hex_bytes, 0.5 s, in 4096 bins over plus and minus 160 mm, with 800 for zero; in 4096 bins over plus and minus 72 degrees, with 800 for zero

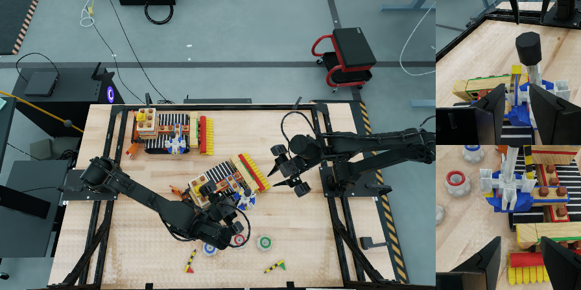R 191 837 273, -64 73 -23, -44 -10 89, 33. L 59 827 211, 66 45 60, 55 25 -79, 21. Camera 1016, 0 90 43, 100 0 0

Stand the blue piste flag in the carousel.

80080080080080080093282081480A81980F828BDC
